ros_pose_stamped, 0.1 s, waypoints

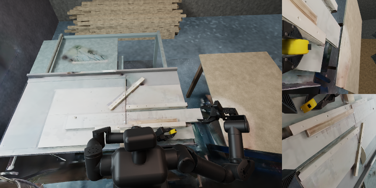R 354 -462 186, 36 68 -64, 88 -47 -1, 108. L 264 -283 49, 29 -88 -37, -95 -31 0, 32. Camera -137 3 1248, 55 -4 -84, -6 -100 0
right_pose: {position: {x: 0.3537, y: -0.4625, z: 0.1856}, orientation: {x: -0.777, y: -0.466, z: -0.361, w: 0.220}}
right_gripper: {position: 0.1080}
left_pose: {position: {x: 0.2644, y: -0.2826, z: 0.0490}, orientation: {x: 0.669, y: -0.486, z: 0.455, w: 0.330}}
left_gripper: {position: 0.0319}

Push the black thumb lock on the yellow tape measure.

right_pose: {position: {x: 0.3537, y: -0.4630, z: 0.1853}, orientation: {x: -0.776, y: -0.470, z: -0.359, w: 0.219}}
left_pose: {position: {x: 0.2645, y: -0.2806, z: 0.0390}, orientation: {x: 0.672, y: -0.487, z: 0.451, w: 0.329}}
left_gripper: {position: 0.0000}
